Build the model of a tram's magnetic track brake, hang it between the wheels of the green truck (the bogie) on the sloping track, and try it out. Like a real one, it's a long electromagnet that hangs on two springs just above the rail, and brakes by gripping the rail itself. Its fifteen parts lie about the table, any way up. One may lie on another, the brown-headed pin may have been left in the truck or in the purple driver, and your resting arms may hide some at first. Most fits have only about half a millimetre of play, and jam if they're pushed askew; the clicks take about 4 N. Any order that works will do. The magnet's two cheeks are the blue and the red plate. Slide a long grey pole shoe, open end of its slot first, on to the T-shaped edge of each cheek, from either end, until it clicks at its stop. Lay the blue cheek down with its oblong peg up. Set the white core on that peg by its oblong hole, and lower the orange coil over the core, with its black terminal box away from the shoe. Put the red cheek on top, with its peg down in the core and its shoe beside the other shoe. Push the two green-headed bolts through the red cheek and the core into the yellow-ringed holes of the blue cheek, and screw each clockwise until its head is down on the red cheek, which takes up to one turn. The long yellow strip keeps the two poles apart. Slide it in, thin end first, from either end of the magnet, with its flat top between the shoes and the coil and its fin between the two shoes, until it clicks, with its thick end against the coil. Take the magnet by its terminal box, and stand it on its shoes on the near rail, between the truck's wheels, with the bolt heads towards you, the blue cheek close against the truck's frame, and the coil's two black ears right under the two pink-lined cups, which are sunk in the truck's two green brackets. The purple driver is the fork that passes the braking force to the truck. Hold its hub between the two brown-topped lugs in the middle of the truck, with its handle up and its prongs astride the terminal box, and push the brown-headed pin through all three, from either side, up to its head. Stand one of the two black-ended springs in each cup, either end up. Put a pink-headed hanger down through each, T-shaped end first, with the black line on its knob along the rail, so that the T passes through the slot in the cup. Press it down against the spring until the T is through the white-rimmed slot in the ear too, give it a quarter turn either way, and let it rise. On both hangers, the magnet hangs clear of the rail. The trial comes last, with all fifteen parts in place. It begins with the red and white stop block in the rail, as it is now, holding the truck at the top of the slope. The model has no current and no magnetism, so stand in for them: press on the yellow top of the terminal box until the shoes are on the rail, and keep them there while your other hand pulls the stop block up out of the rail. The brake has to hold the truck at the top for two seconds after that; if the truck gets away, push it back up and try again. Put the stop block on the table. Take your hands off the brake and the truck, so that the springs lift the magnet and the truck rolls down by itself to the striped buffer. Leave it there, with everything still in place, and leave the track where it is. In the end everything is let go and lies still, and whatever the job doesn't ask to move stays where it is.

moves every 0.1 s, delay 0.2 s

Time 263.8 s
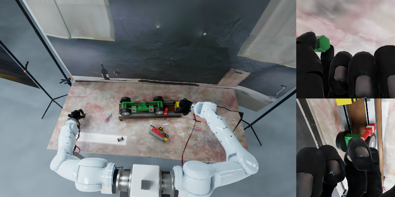C556 R556750396500600501566500425028e613706299 L359801413552570549432500573017e384727301

hold
R494506498500495502500 L509499498502504503490
R488512495501490504500 L519498496504509506490
R480522491502483506500 L533497493507514510490
R475527488502479507500 L542496491509517512490
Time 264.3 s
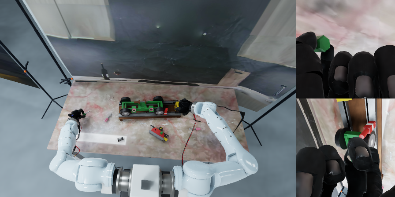C556 R554751396498600502570503429028e612707300 L361800413552571548435496576017e383726299

R471532486501476509500 L550497489510520513490
R469534486502474509500e486510521 L552497488510521515490
R468534486502474509500e483507526 L553496488511521515490
R469534487502474509500 L554496488511521514490
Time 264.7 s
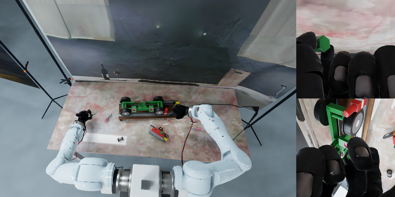C556 R542762392486599505589515457028e608713304 L378798410550573546459474587017e381725293

R474529489502478508500 L553496489511521515490
R479525492502482506500 L553495489511521515490
R485518495501487504500 L553494490511521514490
R489513497500491502500 L553494490511521514490
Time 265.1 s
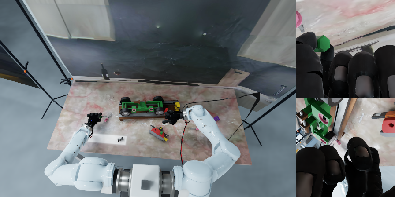C556 R530774386472596502596528492028e600716315 L400796405547577544496453588017e380725291

R496507500500496501500 L552493491511521514490
R499502500 L553493491511521515490
L553492491512521515490
L553491491512521514490
